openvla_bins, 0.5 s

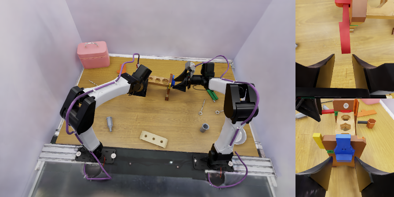R 162 -92 917, -98 -6 21, 17 -82 55, 52. L -51 -33 898, 7 -4 100, 98 17 -6, 40. Camera 843, 2 -54 -84

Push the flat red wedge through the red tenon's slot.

128 128 128 128 127 128 0 128 128 128 128 128 128 0
